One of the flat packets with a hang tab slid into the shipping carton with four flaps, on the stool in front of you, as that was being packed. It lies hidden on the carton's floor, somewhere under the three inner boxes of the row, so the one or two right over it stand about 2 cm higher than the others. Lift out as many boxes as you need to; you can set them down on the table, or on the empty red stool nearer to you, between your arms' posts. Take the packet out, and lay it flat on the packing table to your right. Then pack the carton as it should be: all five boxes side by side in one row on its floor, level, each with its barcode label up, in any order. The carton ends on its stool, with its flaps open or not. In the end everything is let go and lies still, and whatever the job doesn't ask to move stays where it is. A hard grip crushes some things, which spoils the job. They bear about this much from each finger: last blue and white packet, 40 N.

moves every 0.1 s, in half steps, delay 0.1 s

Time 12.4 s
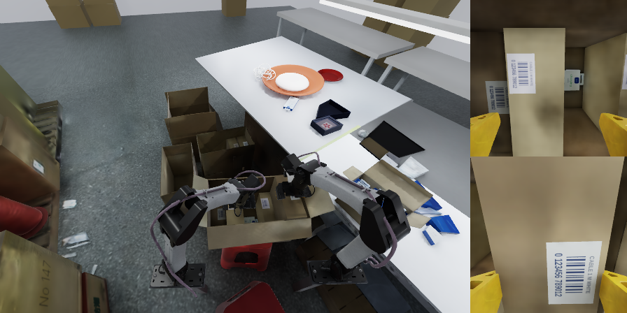C551 R559700348495599514600503509081 L500718347495596528600502509094

R497500513503502505500 L476530485494500510500
R498500511503502505500 L484516494498500507500
R497500513504502507500 L492506500
R496500511504502507500 L497500503
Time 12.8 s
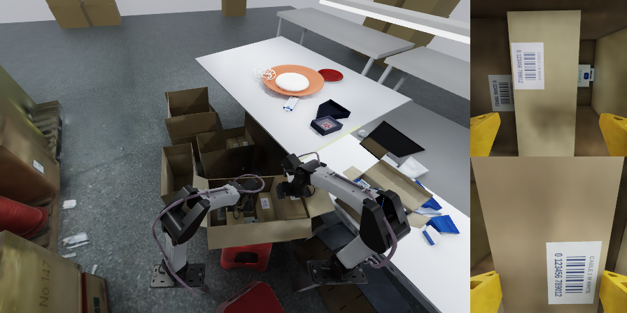C551 R559700348495599514600503509081 L497722345492597524599506509094

R496500511504502507500
R496500511503502505500
R497500513503502505500
R497500513504502507500
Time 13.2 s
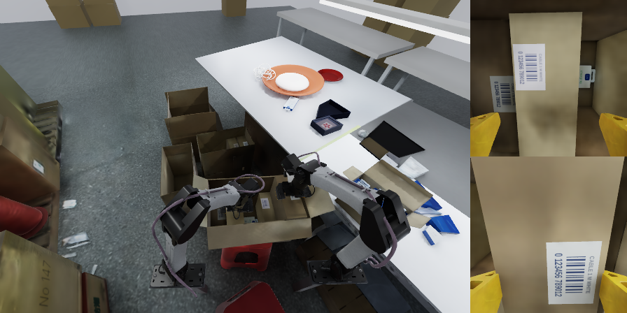C551 R559700348495599514600503509081 L497722345491596525599507509094

R496500511504502507500 L493518498
R496500511504502507500 L489534496
R496500511503502505500 L488532493
R496500511503502505500 L488526495
R497500513504502507500 L494518499
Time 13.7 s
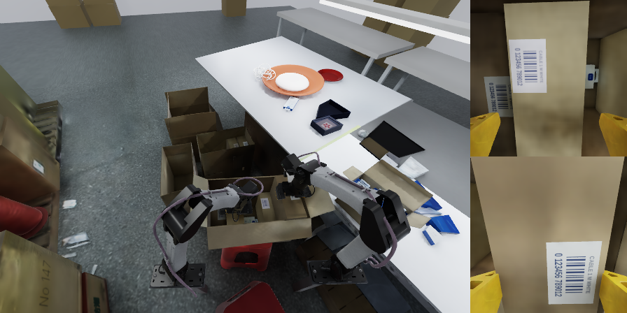C551 R559700348495599514600503509081 L496726344491596525599507509094

R496500511504502507500 L494518501
R496500511504502507500 L492520500
R496500511503502505500 L494520499
R496500511503502505500 L494520499
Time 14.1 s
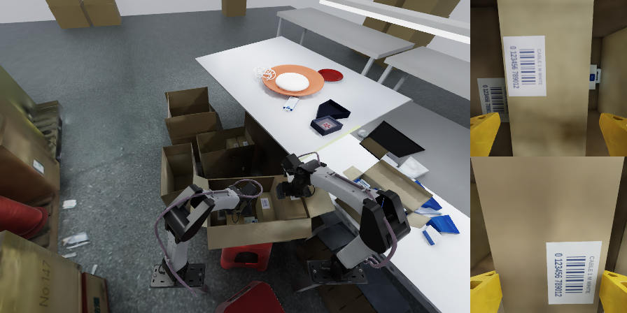C551 R559700348495599514600503509081 L495729344491596525599507508094

R496500511504502507500 L494518501
R496500511504502507500 L494518501
R496500511504502507500 L494518501
R496500511503502505500 L492518502
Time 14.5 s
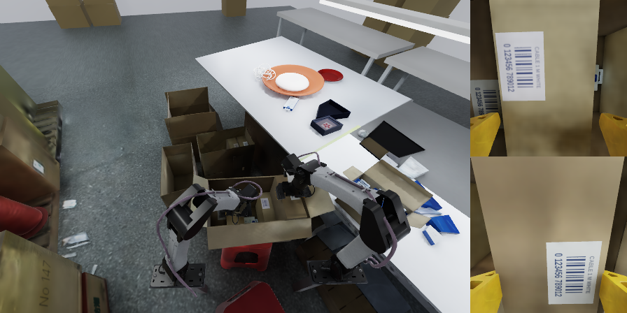C551 R559700348495599514600503509081 L495733344491596525599507508094

R496500511504502507500 L492516500
R496500511504502507500 L494510501
R496500511504502507500 L494504501
R496500511503502505500 L495502503
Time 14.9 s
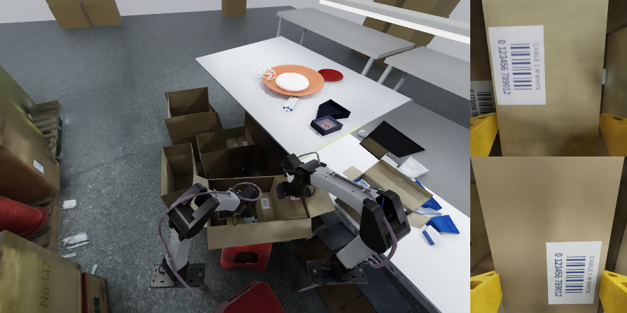C551 R559700348495599514600503509081 L495735344491596525599507508094

R498500511503502505500 L495500503
R497500513504502507500 L497500503
R496500511504502507500 L497500503
R496500511504502507500 L497500503
R496500511503502505500
R496500511503502505500
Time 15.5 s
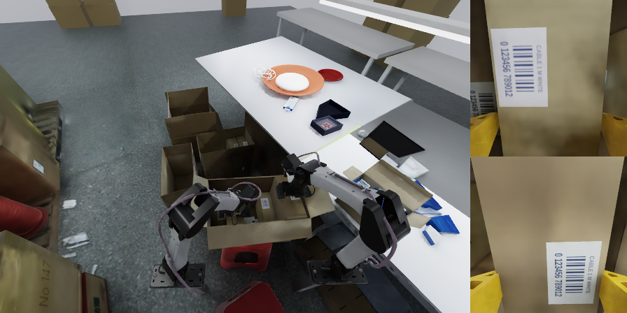C551 R559700348495599514600503509081 L494735344491596525599507509094

R497500513504502507500
R496500511504502507500
R496500511504502507500
R496500511503502505500
R496500511503502505514 L502500500500500500495
R496502511504502507513 L502498500500500498495
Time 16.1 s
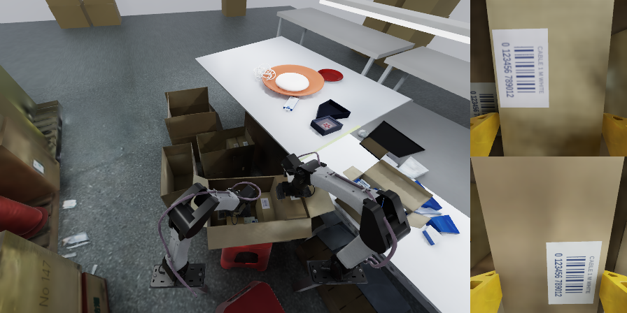C551 R559700348495599514600504509083 L494735344491596525599507509093

R498500509503502505508 L502500500500500498490
R500498502 L500500500500500500490
R502480500 L502500500498500500490
R504466499 L500498498498500500490
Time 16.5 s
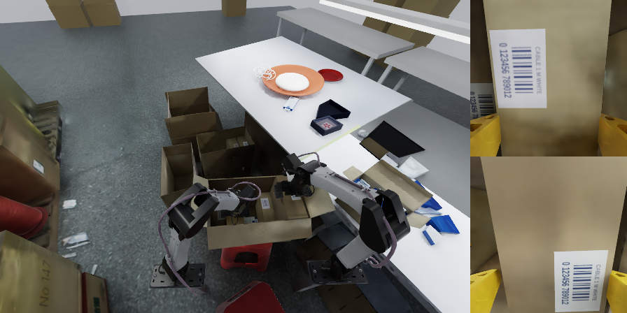C551 R559700350494599516600505508093 L495735344491596525599507509081

R505438503 L503480505502500501495
R501408512505500503500 L511464512506500501495
R498422519511484504500 L521440518508500500495
R496448517513468503500 L533416525512500499505
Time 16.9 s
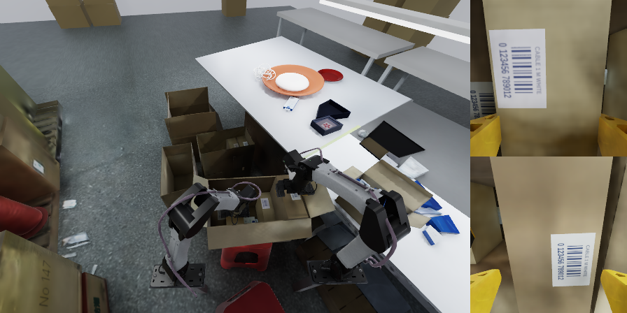C551 R559694349494599512600505509093 L494735344490597523599508509081

R499470506510456500500 L541392533516500498500
R499470506510450500500 L547374540521500495500
R499470506511460502500 L543384541523500494500
R499470506511462502500 L539374542525500492500
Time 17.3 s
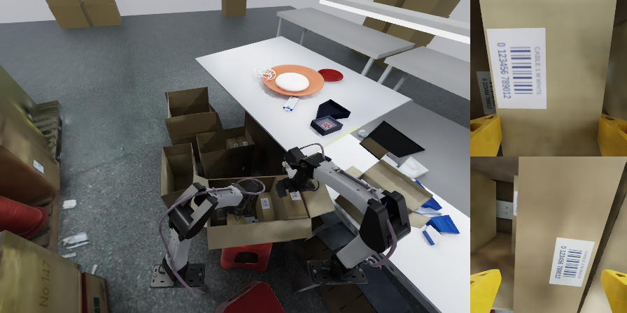C551 R559693349492599512596504527093 L496728343487597518599512509081

R499470506511464502500 L538364538524500490500
R499470506511464502500 L537356536524500488500
R499470504511462502500 L535348535525500486500
R499470504511460502500 L533346533525500486500
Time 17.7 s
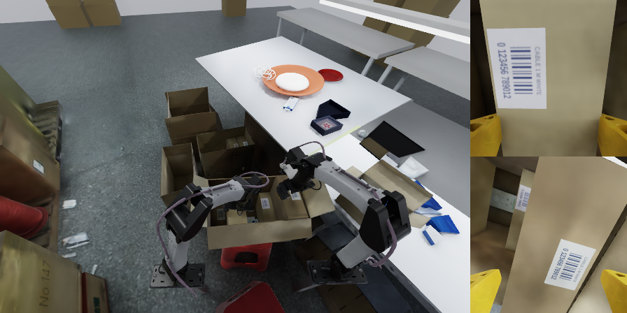C551 R559693350491599511590504544093 L497717344485597517599514509081

R499470504511462502500 L530350530523500486500
R499470506511462502500 L529348528523500486500
R499472504511462502500 L526348525523500484500
R499470504511462502500 L524350523523500484500
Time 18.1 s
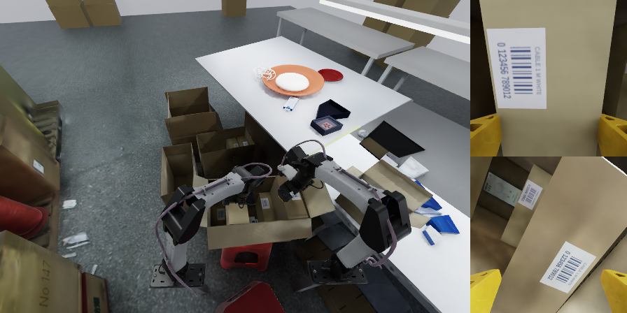C551 R559693350489599510580503560093 L498703345484597516599514509081

R484470504511460502500 L524378521523500484500
R470470503509458502500 L522406522523500484500
R455470502508454500500 L518426516521500487500
R444476499508448500500 L513432513520500489500
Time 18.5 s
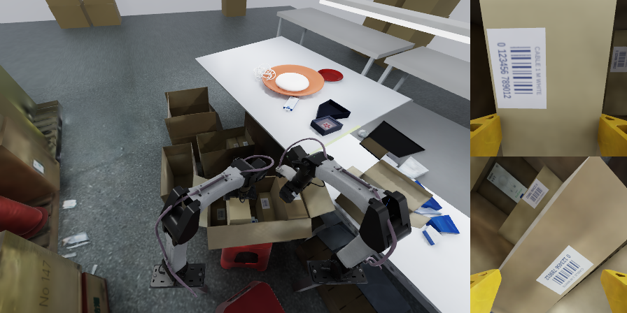C551 R558691350487599511568501573093 L500694346486597518599513509081

R437484495506444499500 L496428511520500487500
R438486492503444497500 L482426511520500487500
R437484495504442499500 L458428506518500489500
R437484495504442499500 L436442499513502495500
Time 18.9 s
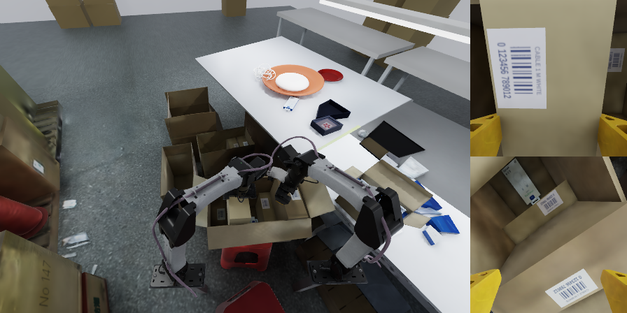C551 R550690350486599509547499588093 L499689346489597521599509509081

R439490494504444499500 L421460496510502500500
R441494494504446499500 L420468494508502500500
R445512493502452500500 L424468493508504500500
R449526492500456500500 L427466495508504498500
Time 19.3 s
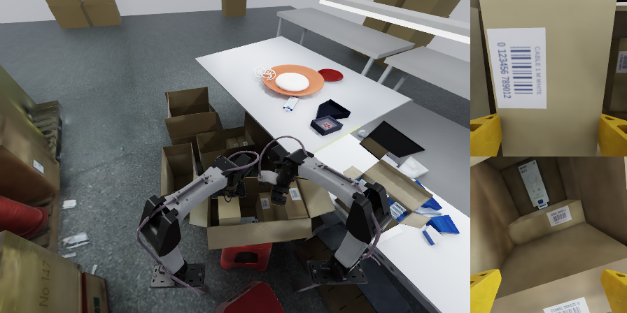C551 R541691349485599505522498598093 L487685344489597522599509511081

R453546495498464500500 L452472499508504498500
R457560494496468501500 L477478499508506498500
R464572488494472499500 L494486499506506499500
R469580481491474498500 L496488499506504499500
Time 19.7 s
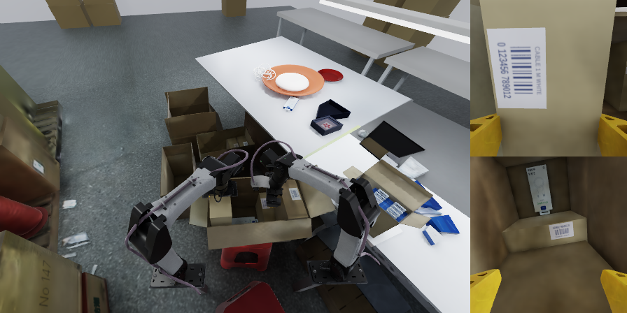C551 R535699350484599503505498600093 L480683344489597523599508510081

R468582479491478498500 L496486501505502497500
R468582479491480498500 L496486501505502497500
R466580477493486496500 L496486501505500497500
R464580478495490495500 L496490501
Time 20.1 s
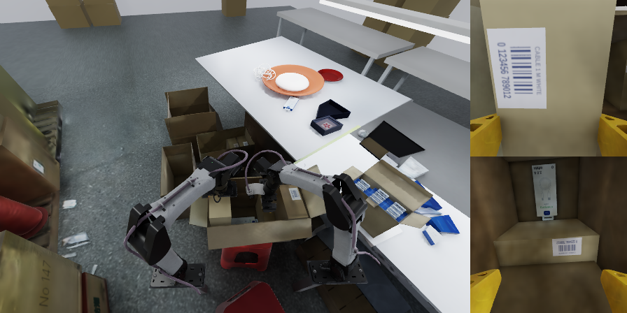C551 R530713350484599499496501600093 L480682344490596524599508509081

R464580478497492495500 L498496500
R466580479497496495500
R471580480496500493500
R471582482496502491500
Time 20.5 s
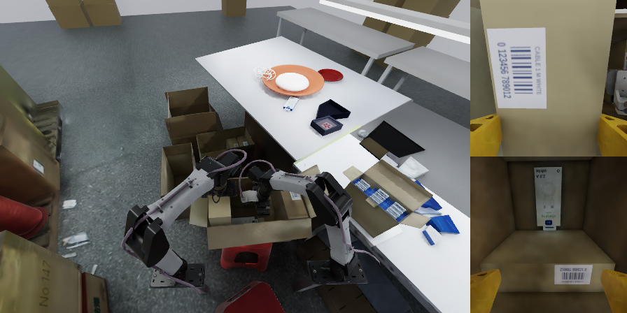C551 R524726349485599497491501600093 L480681344491596525599507509081

R471582482498502490500
R468580487500502492500
R467570491501502494500
R470558497
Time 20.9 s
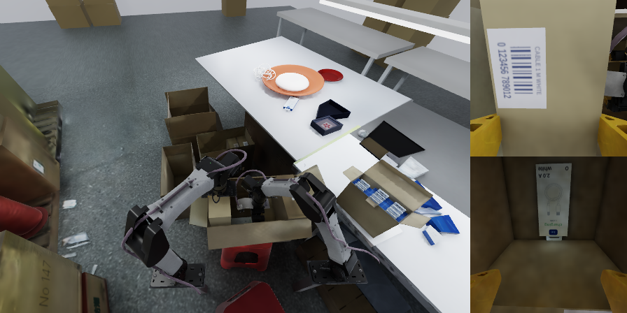C551 R520741346488599495491504600093 L480681344491596525599507509081

R470544503
R473520507
R477516506
R477516506506500499500
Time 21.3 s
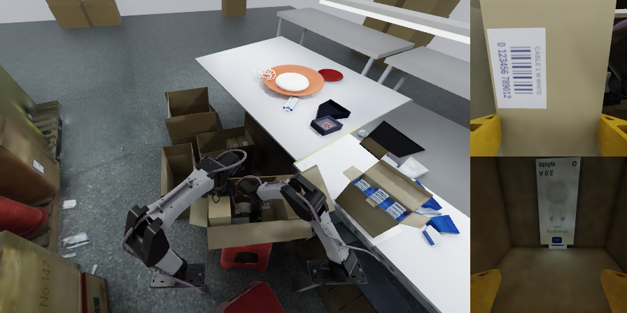C551 R518749345490599494492505600093 L480681344491596525599507509081

R478520503
R480520503
R480514503
R479512505
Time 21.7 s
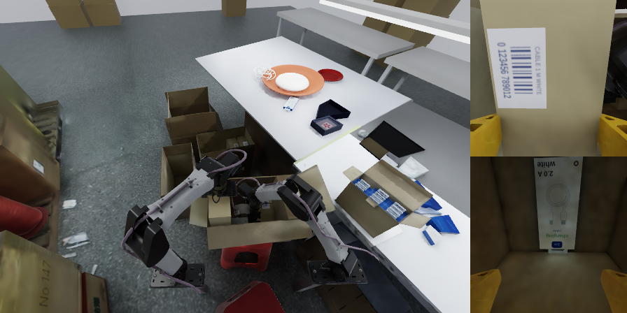C551 R517752345490599494492505600093 L480681344491596525599507509081

R479512505
R479514505
R482508504
R484502504
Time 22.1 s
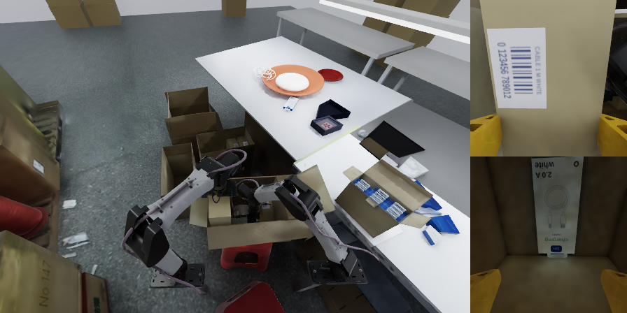C551 R516755345490599494492505600093 L480681344491596525599507509081

R484498504
R482498504
R484498504
R488498503
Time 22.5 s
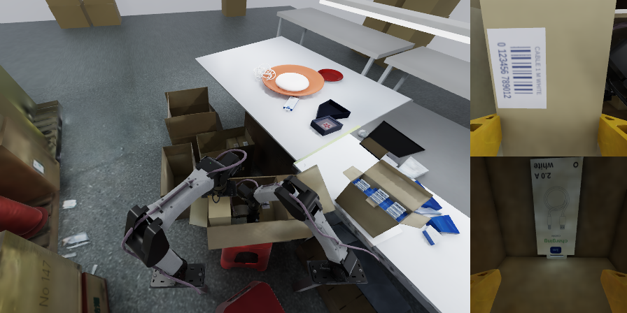C551 R515755345490599495492504600093 L480681344491596525599507509081

R495500503
hold
hold
hold
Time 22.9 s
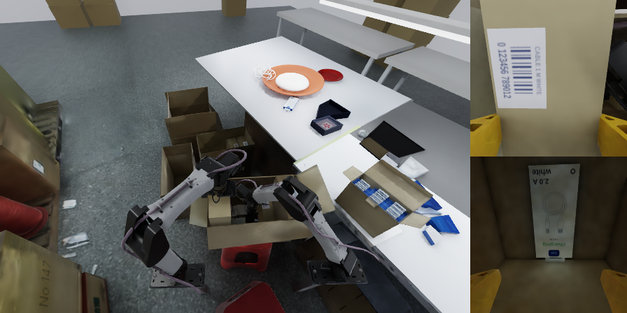C551 R514755345490599496492503600093 L480681344491596525599507509081

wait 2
R500520500
R502540500
R504564499
R508574500499500496500
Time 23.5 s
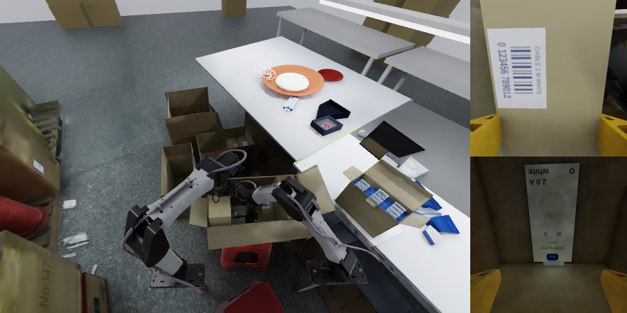C551 R514759346489599497492503600093 L480681344491596525599507509081

R506550501
R505542503
R498536509
R498540507
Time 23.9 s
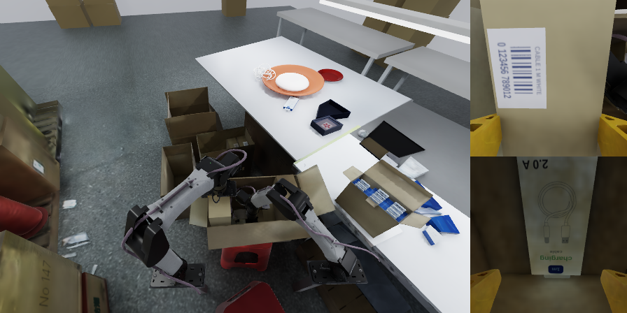C551 R515769346492600496492503600093 L480681344491596526599507509081

R504530501
R504526501
R499522504
R499522504
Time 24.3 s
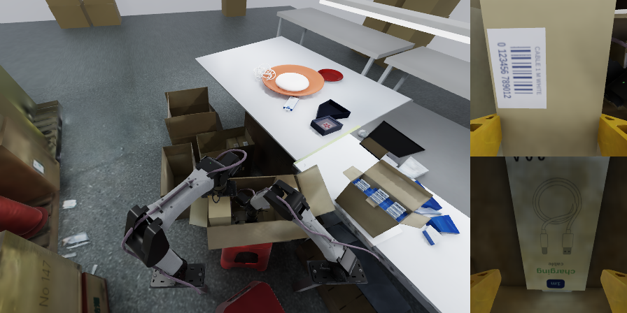C551 R515775346492600496492503600093 L480681344491596526599507509081

R502520501
R502518501
R501518504
R499518504
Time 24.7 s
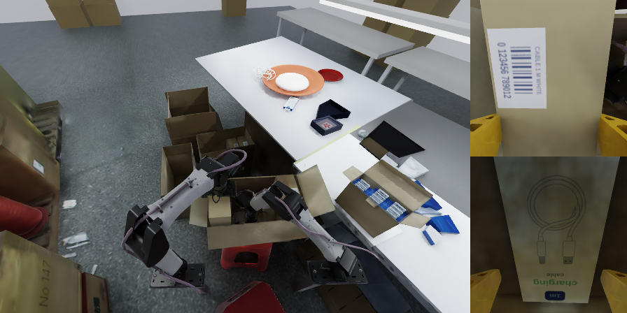C551 R515778346492600496492503600093 L480681344491596526599507509081

R500516502
R502510501
hold
hold
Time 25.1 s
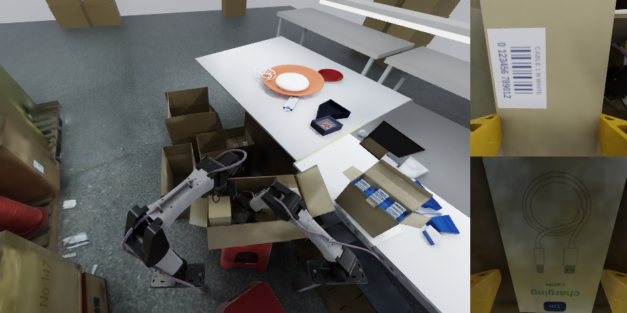C551 R515780346492600496492503600093 L480681344491596526599507509081

hold
R500500502500500500495
R502498501500500500495
R500500502500500500490
R502500501500500498490
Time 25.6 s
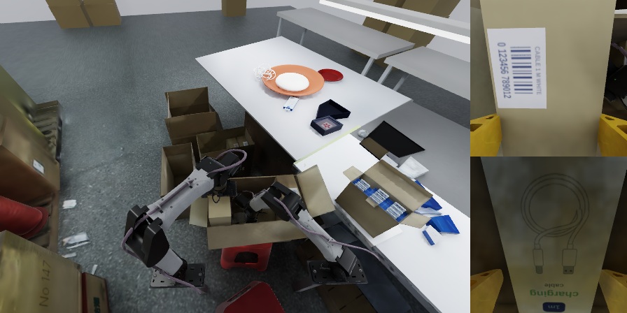C551 R515780346491600496492503600087 L480681344491596526599507509081

R502500501500500498490
R502500500500500498490
R503500497500500498490
R503502497500500498490
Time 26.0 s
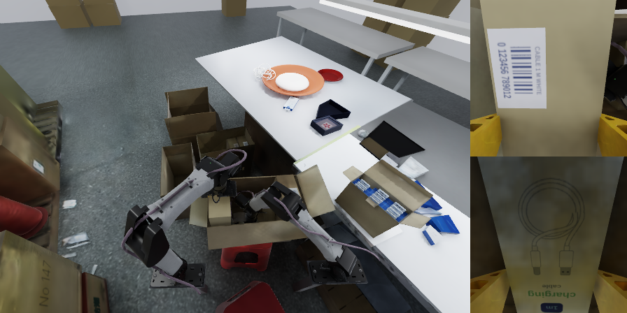C551 R514780346491600497492503600071 L480681344491596526599507509081

R503500497500500498490
R503500497500500500490
R498476499498500500495
R496452499498500500495
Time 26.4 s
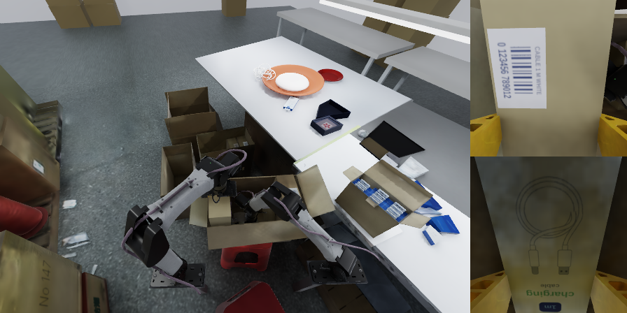C551 R514780347491600497492502600066 L480681344491596526599507509081

R492424502499500504495
R483396508502500510505
R480378513505500513500
R479372517505500513500
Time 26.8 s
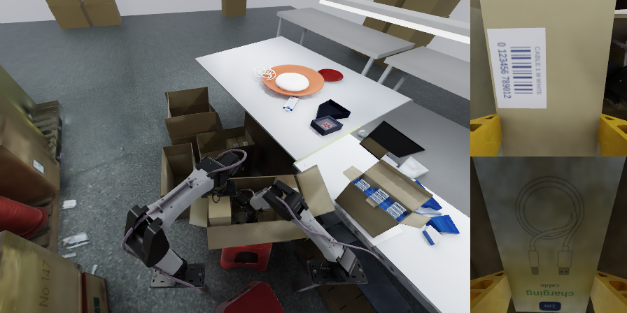C551 R516774345494600494492505600066 L480681344491596526599507509081

R485376516505500513500
R488396511503500512500
R492398508503500512500
R496394507501498512500
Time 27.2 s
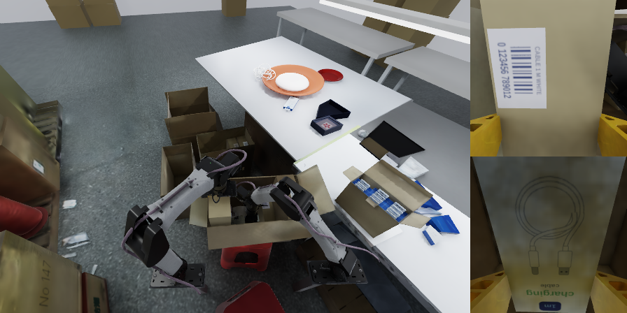C551 R514759346492600496492504600066 L480681344491596526599507509081

R496404507501500512500
R491402513503500514500
R495404512503500512500
R503404512502500510500
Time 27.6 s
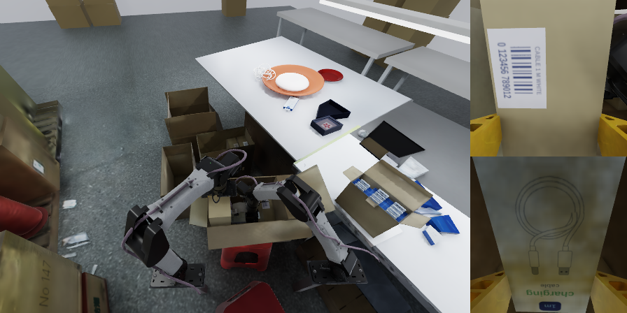C551 R515749346491599495492505600066 L480681344491596526599507509081

R504400516505500513500
R513400520505500513500
R525404519505500513500
R532408515505498511500
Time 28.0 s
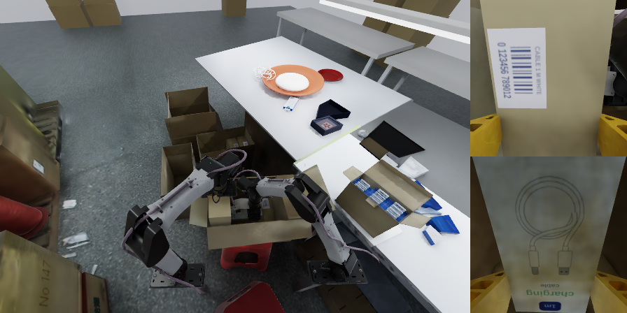C551 R517738347491599495492505600066 L480681344491596526599507509081

R533408511503498512500
R526400506503498514500
R522392505504498516500
R513404503503498514500
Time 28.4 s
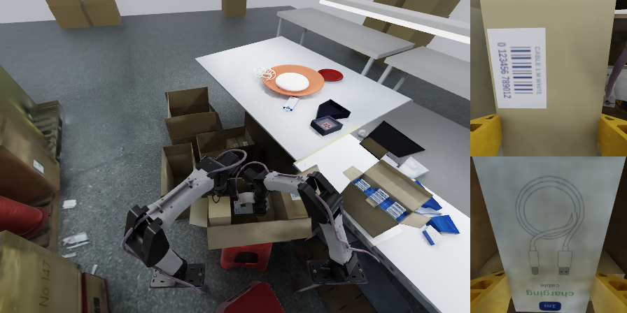C551 R523727348490599495492504600066 L480681344491596526599507509081

R510402506504498516500
R508396508504498516500
R502392516507500519500
R497380521511500522500
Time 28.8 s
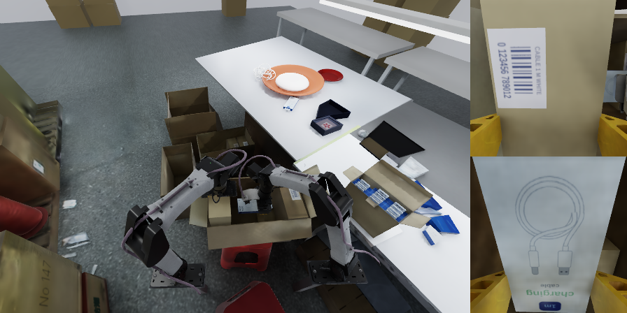C551 R527717347490599492492508599066 L480681344491596526599507509081

R500378518509500520500
R503374514509498519500
R499398515509498519500
R506398517513504520500
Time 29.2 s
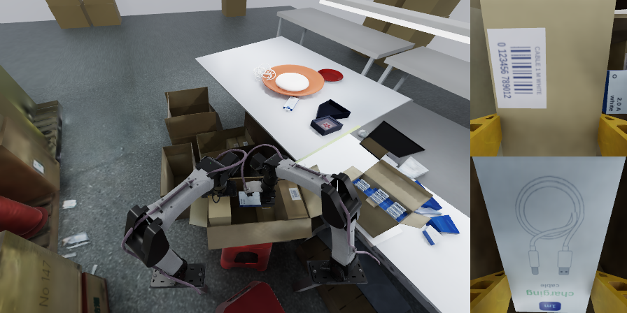C551 R529703348487599492492507599066 L480681344491596526599507509081

R518396514514508517500
R518406514514508517500
R523400519520512516500
R533400519522516513500
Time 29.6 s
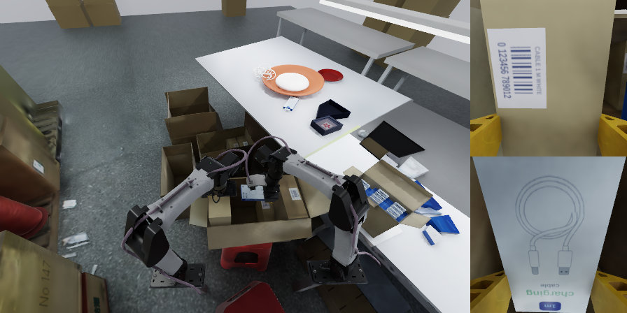C551 R531693350484599496495503600066 L480681344491596526599507509081

R547398524524522513500
R556396530526526512500
R568408535521530511500
R573422538519530510500
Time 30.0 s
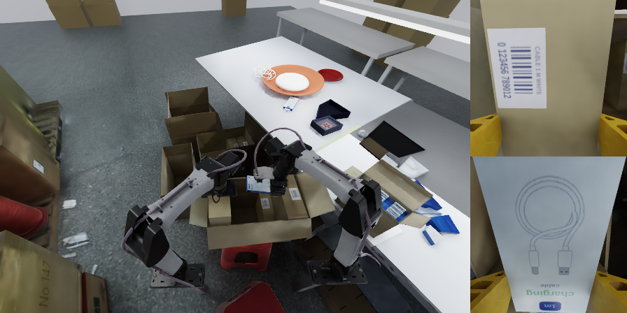C551 R538683353481598505505496600066 L480681344491596526599507509081

R578440543515530511500
R578452543513530511500
R578458543511528512500
R575460540509526512500
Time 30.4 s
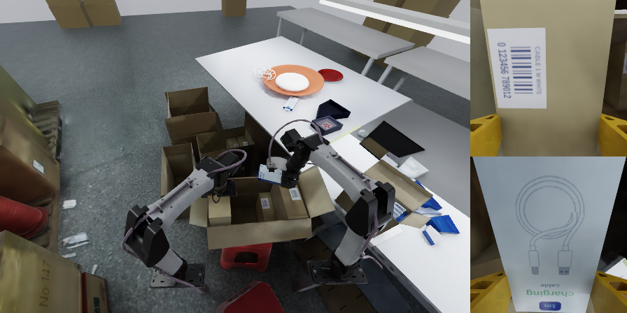C551 R552679360481598511521493597066 L480681344491596526599507509081

R573460540510526514500
R571462540508524515500
R569466541508524515500
R568472541505522513500
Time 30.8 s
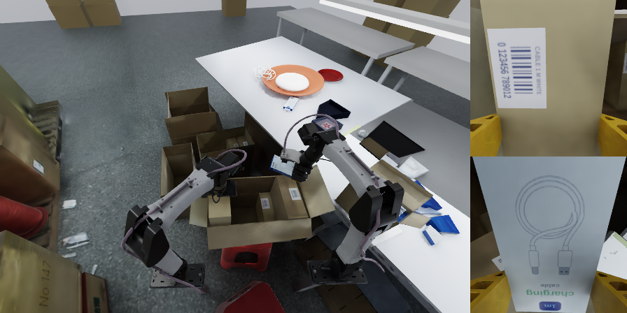C551 R566676367480597516538493592066 L480681344491596526599507509081

R566482542503522512500
R566488544503522512500
R568488543503522512500 L521508501
R570486543503524512500 L544516502498500500500
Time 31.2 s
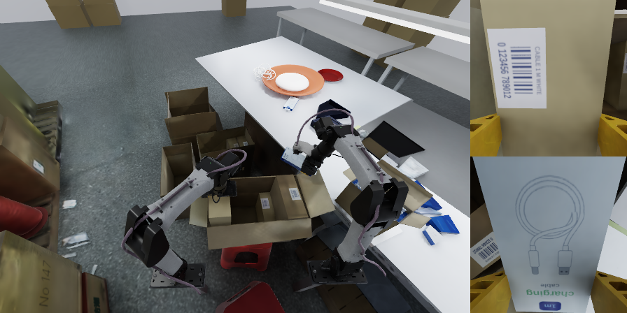C551 R578675374480596519551494586066 L480681344491596526599507509081

R568484545503524512500 L569526504496500499500
R568486545503524512500 L592532507493500498500
R568486545503524512500 L604526506492500494500
R570486545503526512500 L610516502494500491500
